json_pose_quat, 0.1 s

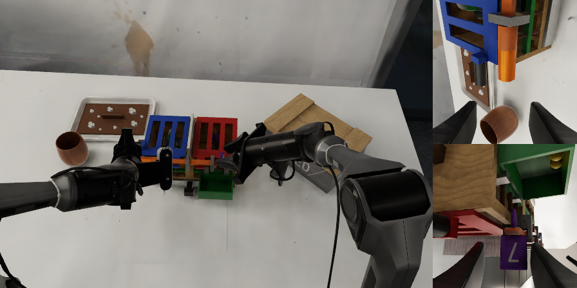R 373 -50 140, 24 76 -60, -96 30 -1, 38. L 319 159 162, 69 20 -70, -71 -2 -71, 44. Camera -152 -69 821, 63 5 -77, 8 -100 0
{"right": {"position": [0.373, -0.050, 0.140], "rotation": [0.364, -0.533, 0.718, 0.260], "gripper": 0.038}, "left": {"position": [0.319, 0.159, 0.162], "rotation": [0.332, -0.683, 0.617, -0.205], "gripper": 0.044}}

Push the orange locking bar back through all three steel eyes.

{"right": {"position": [0.370, -0.049, 0.140], "rotation": [0.362, -0.535, 0.715, 0.266], "gripper": 0.040}, "left": {"position": [0.310, 0.191, 0.171], "rotation": [0.325, -0.684, 0.619, -0.210]}}
